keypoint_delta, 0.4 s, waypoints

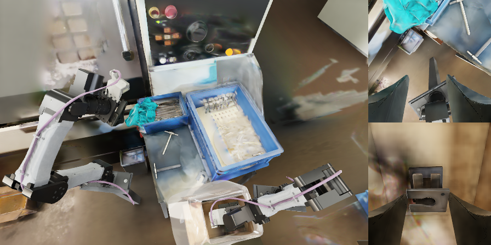R 231 994 42, -35 93 -7, -18 1 98, 56. L -244 638 373, 35 82 46, 79 0 -61, 50. Camera 1043, 1 88 48, 100 -2 0

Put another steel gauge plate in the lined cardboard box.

R498499499491499540506499459 L501499501495501502502501495
